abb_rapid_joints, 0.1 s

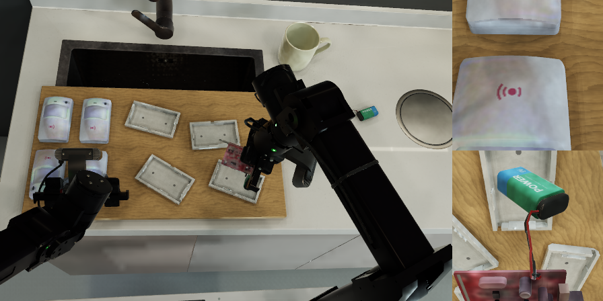R joints 21 92 95 -80 -9 137, 291 -149 161, 9 24 -97, -92 39 1, 12. L joints -39 76 36 -11 -27 -29, 295 157 32, 70 -1 -71, -1 -100 0, 63. Camera -5 -6 862, 40 -14 -91, -5 -99 12
T_ROB_R: MoveAbsJ [21.3,92.4,94.8,-80.4,-9.2,136.9], vmax, fine, tool0;
T_ROB_R: g_MoveTo 11.9;
T_ROB_L: MoveAbsJ [-39.3,76.3,35.8,-11.2,-26.7,-29.4], vmax, fine, tool0;
T_ROB_L: g_MoveTo 62.5;

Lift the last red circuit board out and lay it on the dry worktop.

T_ROB_R: MoveAbsJ [15.4,88.9,91.1,-80.3,-10.3,129.5], vmax, fine, tool0;
T_ROB_R: g_MoveTo 0.0;
T_ROB_L: MoveAbsJ [-39.0,75.7,36.3,-11.5,-26.6,-29.2], vmax, fine, tool0;
T_ROB_L: g_MoveTo 74.5;
